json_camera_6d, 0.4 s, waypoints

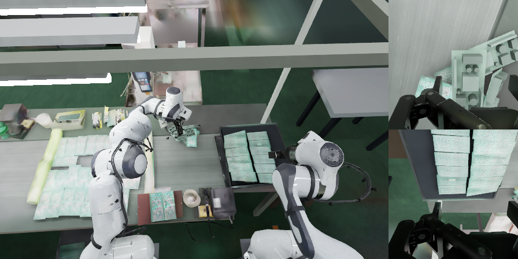R 380 107 956, -2 11 99, -100 6 -3, 88. L -104 1 1374, -1 57 82, -35 -77 53, 88. Camera 1250, 0 -57 -82
{"right": {"position": [0.380, 0.107, 0.956], "rotation": [0.058, 0.993, -0.104, -0.998, 0.055, -0.026], "gripper": 0.088}, "left": {"position": [-0.104, 0.001, 1.374], "rotation": [-0.938, 0.280, -0.205, -0.346, -0.774, 0.530], "gripper": 0.088}}

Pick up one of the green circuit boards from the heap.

{"right": {"position": [0.316, 0.083, 1.005], "rotation": [0.037, 0.965, -0.261, -0.994, 0.010, -0.106], "gripper": 0.088}, "left": {"position": [-0.103, 0.034, 1.423], "rotation": [-0.941, 0.272, -0.200, -0.337, -0.776, 0.533], "gripper": 0.088}}
